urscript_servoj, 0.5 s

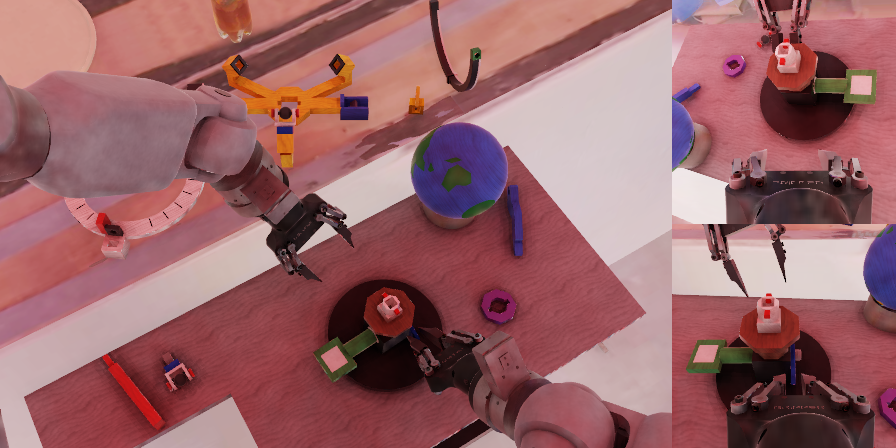R joints -10 40 -70 116 73 -20 28, 424 -24 -56, 51 50 -70, 70 -72 0, 18. L joints 138 62 -55 -83 -44 -24 29, 498 105 -21, -3 -49 -87, -78 55 -28, 63. Camera 99 29 882, 45 8 -89, 18 -98 0
servoj([-0.1716, 0.6927, -1.2250, 2.0181, 1.2814, -0.3435, 0.4886]) # right
rq_move(209) # right
servoj([2.4115, 1.0859, -0.9578, -1.4463, -0.7651, -0.4235, 0.5097]) # left
rq_move(97) # left

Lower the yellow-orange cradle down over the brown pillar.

servoj([-0.1847, 0.5574, -1.2208, 2.1814, 1.3130, -0.2952, 0.5340]) # right
rq_move(208) # right
servoj([2.3116, 0.8390, -0.9004, -1.6662, -0.8186, -0.3074, 0.3128]) # left
rq_move(167) # left
